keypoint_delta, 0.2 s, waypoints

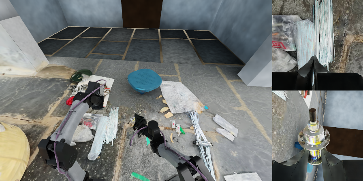R -6 675 405, -74 17 66, -12 -98 13, 23. L -246 638 460, 3 84 55, 100 -2 -2, 0. Camera 876, 0 71 70, 100 0 0

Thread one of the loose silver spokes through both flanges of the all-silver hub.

R509488492498464509505508501 L523539532494502496494502496
